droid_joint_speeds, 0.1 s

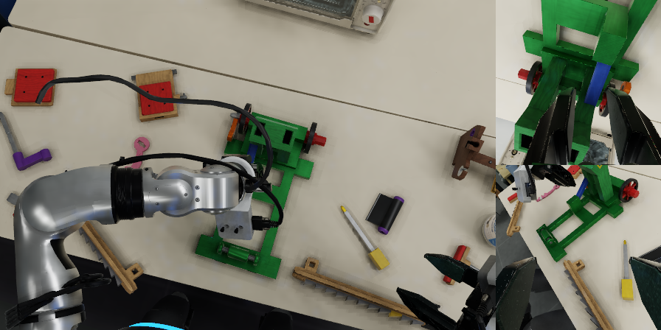R joints 16 -84 -40 6 66 40 83, 212 -251 183, 37 83 -42, 74 -54 -41, 70. L joints -104 43 -86 -5 17 -2 -64, 323 0 95, 42 -14 -90, -12 97 -21, 24. Camera 143 -40 808, 25 6 -97, 23 -97 0

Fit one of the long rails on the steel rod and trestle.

[0.28, -0.47, 0.39, -0.06, 0.17, -0.62, -0.17, 0.16, 0.17, 0.17, 0.23, -0.02, -0.38, 0.26, 0.09, 0.20]
